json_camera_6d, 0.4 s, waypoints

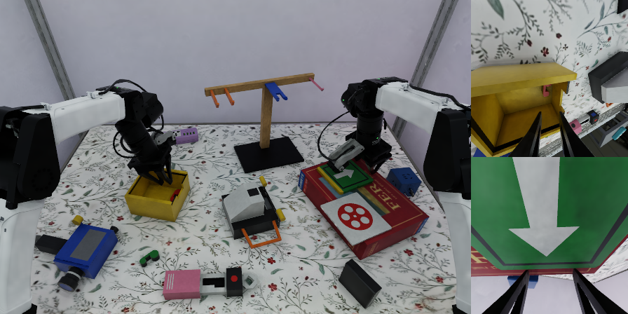R 365 19 839, 25 67 70, -39 -59 70, 60. L -186 62 793, 34 76 55, 92 -14 -37, 26. Camera 647, -1 -76 -65
{"right": {"position": [0.365, 0.019, 0.839], "rotation": [-0.885, 0.450, -0.119, -0.395, -0.589, 0.705], "gripper": 0.060}, "left": {"position": [-0.186, 0.062, 0.793], "rotation": [0.206, -0.632, 0.748, 0.919, -0.137, -0.369], "gripper": 0.026}}

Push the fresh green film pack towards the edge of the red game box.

{"right": {"position": [0.364, 0.022, 0.835], "rotation": [-0.889, 0.444, -0.113, -0.387, -0.595, 0.704], "gripper": 0.060}, "left": {"position": [-0.186, 0.047, 0.733], "rotation": [0.320, -0.630, 0.708, 0.906, -0.014, -0.422], "gripper": 0.025}}
